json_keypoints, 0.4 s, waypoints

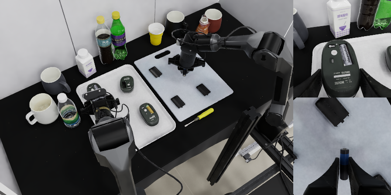R 361 -163 51, 19 -15 -97, -62 -79 0, 13. L 425 210 50, 85 -20 -49, -22 -97 0, 58. Camera -196 373 952, 48 -30 -83, -53 -85 0
{"right": {"points": [337.9, -144.5, 167.7, 371.1, -149.8, 51.3, 350.6, -175.9, 51.4]}, "left": {"points": [323.5, 233.5, 108.8, 416.7, 172.1, 49.8, 434.1, 247.9, 49.8]}}

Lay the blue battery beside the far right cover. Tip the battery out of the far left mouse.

{"right": {"points": [350.3, -161.6, 169.7, 379.6, -167.6, 53.1, 369.0, -184.5, 53.0]}, "left": {"points": [323.5, 233.5, 108.9, 421.2, 192.2, 49.9, 429.4, 227.9, 49.9]}}
